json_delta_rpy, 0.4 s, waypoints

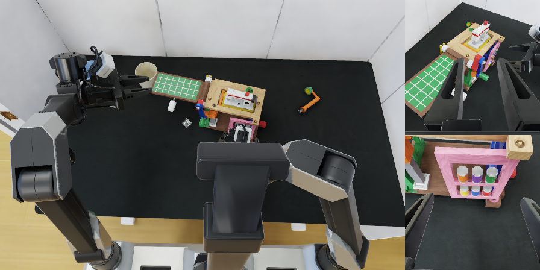R 319 -65 120, 85 -18 -50, -20 -98 0, 94. L 387 199 313, 29 -94 -18, -93 -32 17, 37. Camera -30 40 968, 39 1 -92, 1 -100 -1

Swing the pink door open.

{"right": {"position": {"x": 38.8, "y": -7.6, "z": -23.7}, "rotation": {"roll": -0.5, "pitch": 0.2, "yaw": 0.1}, "grip": 1.00}, "left": {"position": {"x": 0.1, "y": 0.2, "z": -0.1}, "grip": 0.40}}
